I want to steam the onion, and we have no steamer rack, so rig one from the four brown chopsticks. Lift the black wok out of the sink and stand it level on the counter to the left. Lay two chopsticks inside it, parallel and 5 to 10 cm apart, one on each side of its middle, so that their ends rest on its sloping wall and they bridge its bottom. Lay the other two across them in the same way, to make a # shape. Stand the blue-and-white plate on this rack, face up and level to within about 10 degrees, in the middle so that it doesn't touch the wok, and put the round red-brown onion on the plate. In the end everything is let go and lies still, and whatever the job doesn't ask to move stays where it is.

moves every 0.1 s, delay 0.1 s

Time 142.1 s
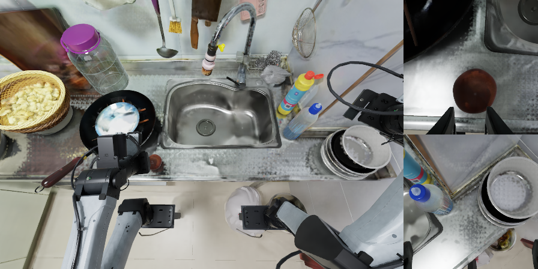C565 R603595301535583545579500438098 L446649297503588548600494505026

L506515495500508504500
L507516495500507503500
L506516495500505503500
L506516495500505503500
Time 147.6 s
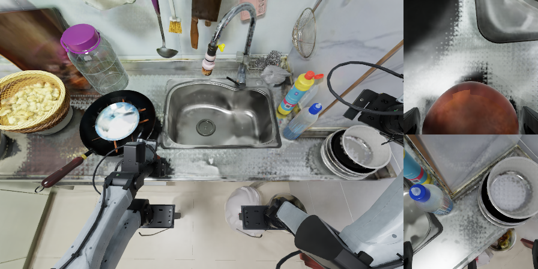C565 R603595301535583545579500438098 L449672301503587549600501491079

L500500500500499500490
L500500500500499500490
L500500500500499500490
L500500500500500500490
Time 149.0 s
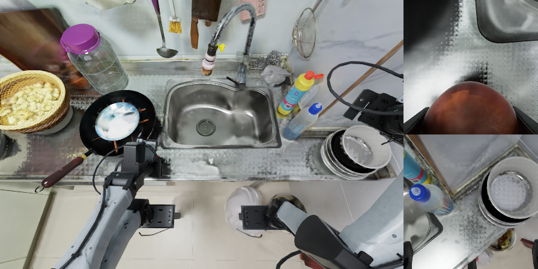C565 R603595301535583545579500438098 L449672300503588547600501492063

L498447507502497500500
L493429520506493500500
L488422524506490501500
L479431529505488501500
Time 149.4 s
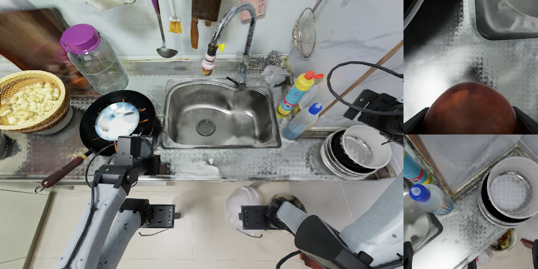C565 R603595301535583545579500438098 L448659299503590542600500494063

L470442533504486501500
L465460534503488501500
L466470534503490501500
L468476534503493501500
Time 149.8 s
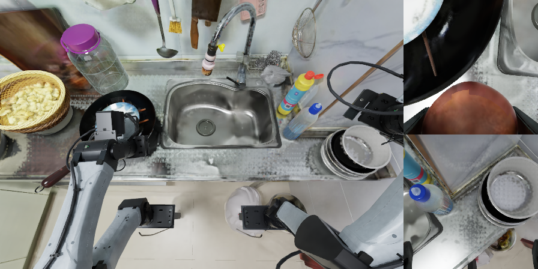C565 R603595301535583545579500438098 L440645309496591541599500511063

L479478526505497502500
L478482528506497502500
L475486530506496502500
L468488537506494502500
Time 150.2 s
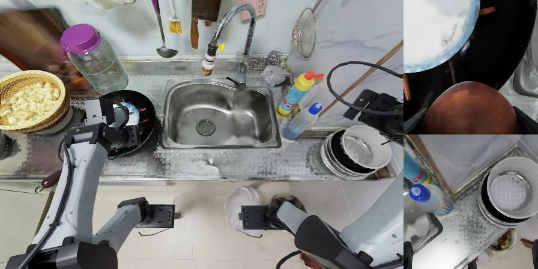C565 R603595301535583545579500438098 L432643317492591541598501518063

L477488526505496501500
L477490526505496502500
L474492530506496502500
L468495536506494502500
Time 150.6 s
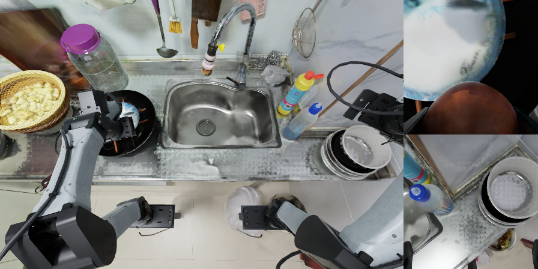C565 R603595301535583545579500438098 L425645325489590541597501525063

L476494525504495502500
L477497524504495502500
L474499528505494502500
L472501529505493502500
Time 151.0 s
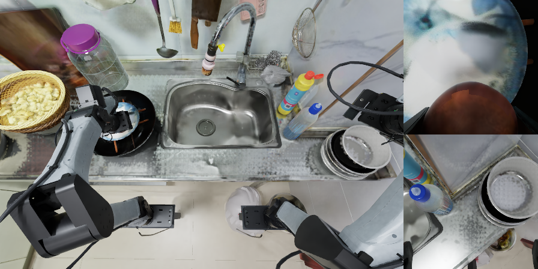C565 R603595301535583545579500438098 L418649333486590542596501530063

L476504523504494501500
L479502519504495502500
L480500518504496502500
L484500515504497502500
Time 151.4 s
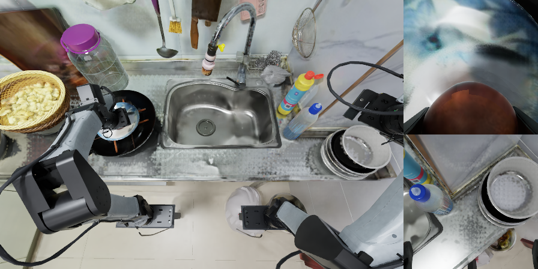C565 R603595301535583545579500438098 L413655339485590542594500534063

L486498513504498503500
L488497511504498502500
L489499507502499502500
L490499505
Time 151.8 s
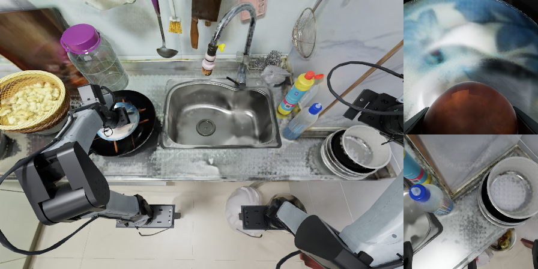C565 R603595301535583545579500438098 L411657342484589543594500535063

L491500504
L492501504
L492503503
L494504501
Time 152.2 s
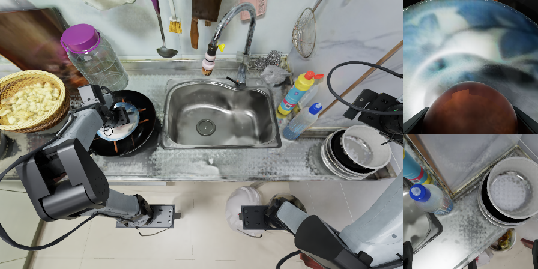C565 R603595301535583545579500438098 L410658343483588544594500535063

L494503499
L494501499
L494499500
L494499500
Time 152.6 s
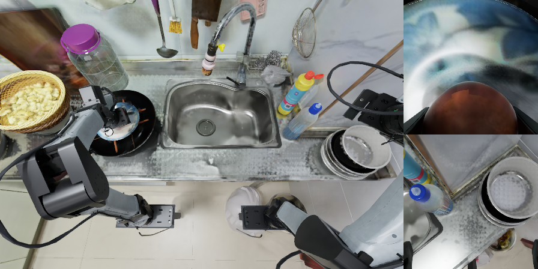C565 R603595301535583545579500438098 L410659343483588544593500536063

L495499500
L496499500
L497499501
L498499501
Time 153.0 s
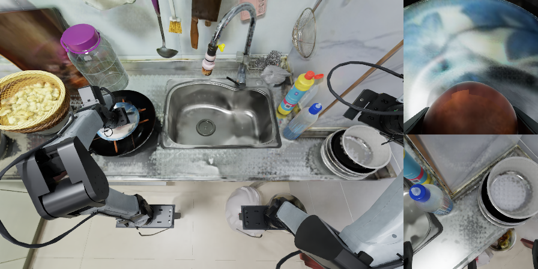C565 R603595301535583545579500438098 L409659343483588544593500536063

hold
L499498501
L499498501
L499498501
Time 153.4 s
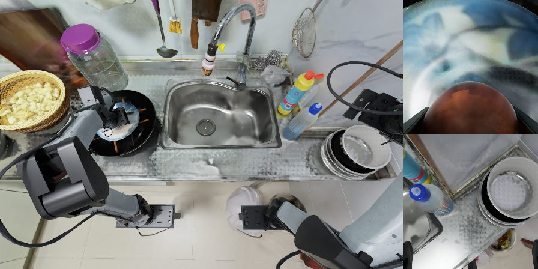C565 R603595301535583545579500438098 L409660343483588544593500536063

L499498501
L499498501
L499498501
L499498501
hold
hold
hold
hold
L500498501
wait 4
L500498501501500500524
L500499501501500500524
L500499500500500500514
hold
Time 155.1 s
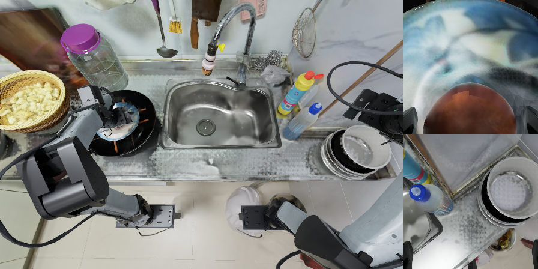C565 R603595301535583545579500438098 L409659343482588544593501536086

hold
hold
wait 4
L501492499
L501482499
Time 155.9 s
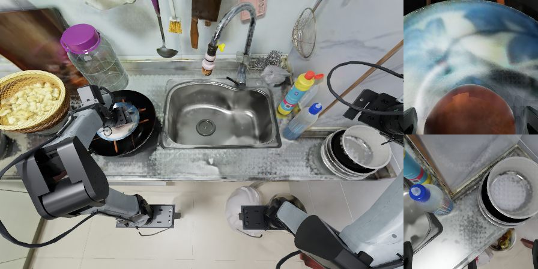C565 R603595301535583545579500438098 L409659343483588544593501536086

L500468500502499501500
L499456502504498502500
L498445499507493503500
L497438496508489503500
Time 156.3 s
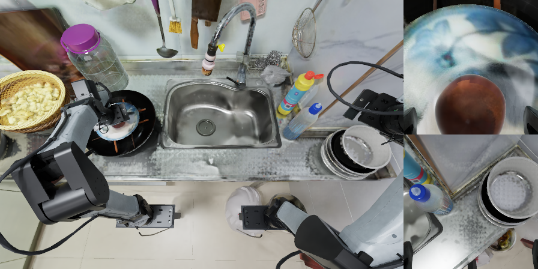C565 R603595301535583545579500438098 L409651342482589542593501536086

L491443488507487502500
L484449484506486502500
L476463478504486501500
L470472475502486500500
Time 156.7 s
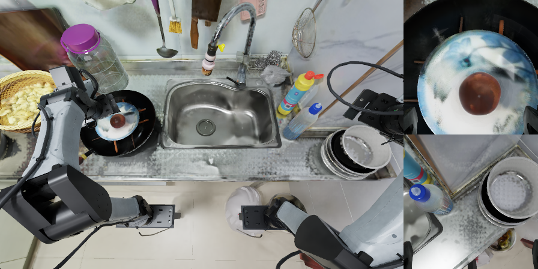C565 R603595301535583545579500438098 L406634338476586544589501547086

L471477476501488500500
L472478477500489500500
L473477477500490500500
L474478479500491500500
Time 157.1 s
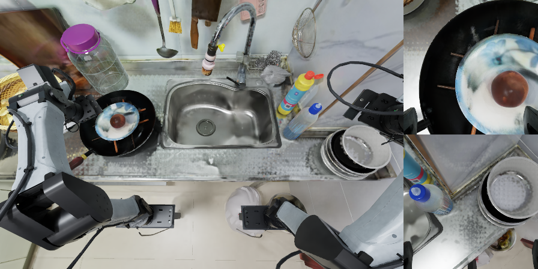C565 R603595301535583545579500438098 L395627329471587539581501559086

L481485486501494500500
L485490489500497499500
L489495489499498499500
L488496491
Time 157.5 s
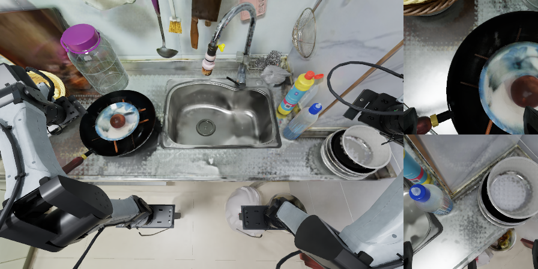C565 R603595301535583545579500438098 L388621323466587536575502566086

L491498493500499498500
L493499494
L494500497
L495501498500501498500
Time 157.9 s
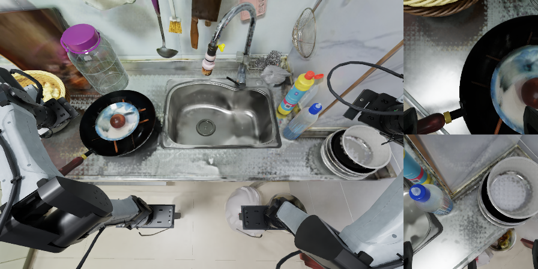C565 R603595301535583545579500438098 L384619319465587535573502568086

L496501498
L496501498499500498500
L496502499
L497503501
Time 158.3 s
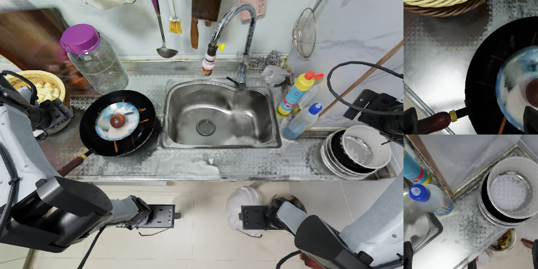C565 R603595301535583545579500438098 L382618318465587534572502569086

L499504501
L500504502
L500504503
L500504503
L500504503
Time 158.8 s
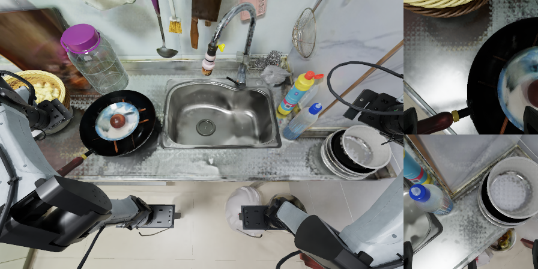C565 R603595301535583545579500438098 L381618317464587534572503569086

L501504502
L501502502
hold
hold
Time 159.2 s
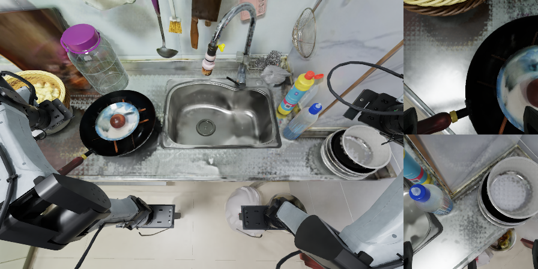C565 R603595301535583545579500438098 L381619318466588534573502569086

hold
hold
hold
hold
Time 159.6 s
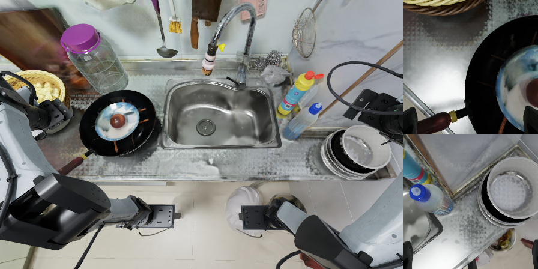C565 R603595301535583545579500438098 L381619318466588534573501568086

hold
hold
hold
hold
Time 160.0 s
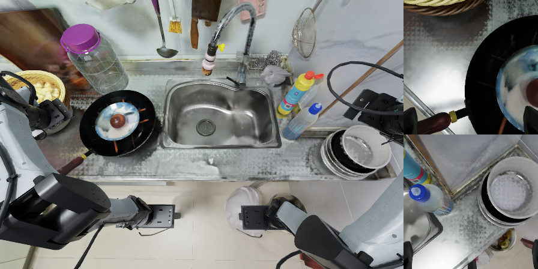C565 R603595301535583545579500438098 L381619318466588534573501568086

hold
hold
hold
hold
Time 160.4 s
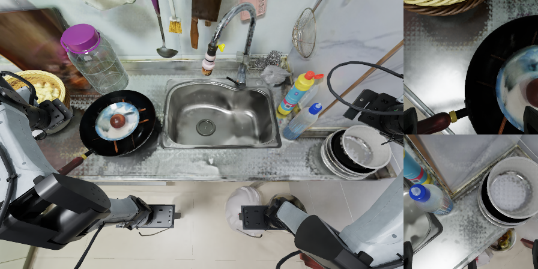C565 R603595301535583545579500438098 L381619318466588534573501568086

done
